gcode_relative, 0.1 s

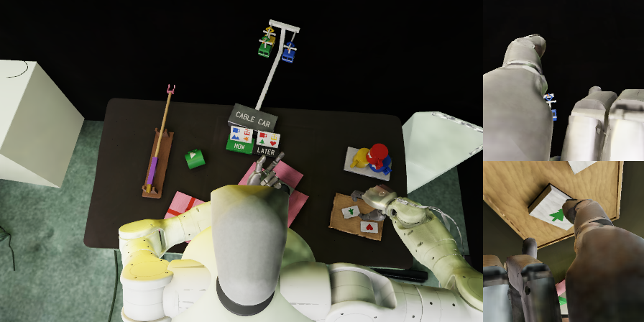R 304 -389 47, -5 24 -97, -97 -24 -1, 44, tips -35 -69 202, -32 -121 202, -16 -76 100, 4 -80 92, 22 -87 79. L 417 -73 209, 51 -32 80, 37 -76 -54, 70, tips -44 66 199, -43 149 198, -12 79 98, 5 80 91, 25 86 80. Camera 5 4 1310, 34 2 -94, 4 -100 -1

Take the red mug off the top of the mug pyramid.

T1 G91 G1 X12.6 Y-2.6 Z7.7 A-0.6 B0.0 C-2.1 S47.0
T2 G91 G1 X0.0 Y0.0 Z0.0 A0.0 B0.0 C0.0 S72.4
